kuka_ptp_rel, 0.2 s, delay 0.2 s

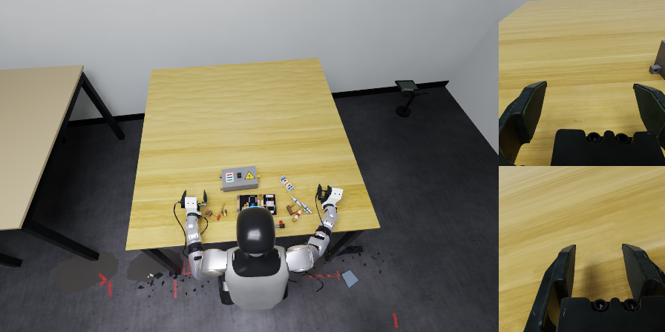R joints -33 -31 -25 47 26 0 28, 390 -350 31, 98 -6 -21, -10 -97 -22, 41. L joints -15 22 17 7 -16 1 -15, 365 272 64, 99 2 -11, 1 -100 -9, 82. Camera -199 20 1181, 53 -1 -85, -3 -100 -1

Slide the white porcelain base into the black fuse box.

R: PTP_REL {A1 -1.61, A2 4.68, A3 -5.87, A4 -10.53, A5 8.60, A6 14.20, A7 -15.26}
R: GRIP(37.5)
L: PTP_REL {A1 3.55, A2 7.26, A3 4.02, A4 -13.98, A5 -8.25, A6 19.75, A7 -1.15}
